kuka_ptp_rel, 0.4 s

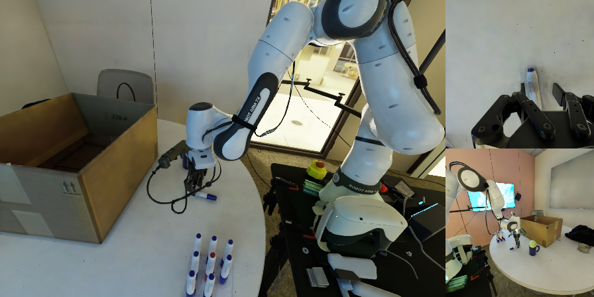R joints -11 36 11 -124 -17 158 -151, 548 21 26, -1 -1 -100, -28 -96 2, 52. Camera 445 532 553, 4 -85 -53, -98 -13 14

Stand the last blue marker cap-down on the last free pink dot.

PTP_REL {A1 -1.62, A2 0.20, A3 1.45, A4 0.14, A5 -2.30, A6 -0.30, A7 1.63}
GRIP(52.2)
